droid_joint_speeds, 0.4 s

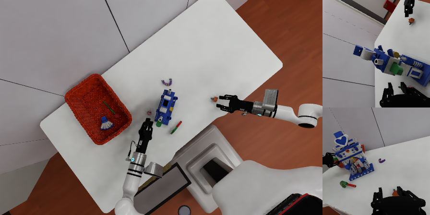R joints -1 76 14 82 -126 -39 12, 285 -207 60, 72 53 -45, 41 -85 -33, 43. L joints -2 -112 -98 -73 -95 61 -25, 414 123 124, 58 -75 -33, -51 -1 -86, 26. Camera 381 80 825, 8 -6 -100, -61 -79 0

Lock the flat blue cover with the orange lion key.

[0.02, -0.02, -0.07, -0.12, -0.03, -0.06, -0.36, 0.33, 0.00, 0.00, 0.00, 0.00, 0.00, 0.00, 0.00, 0.55]
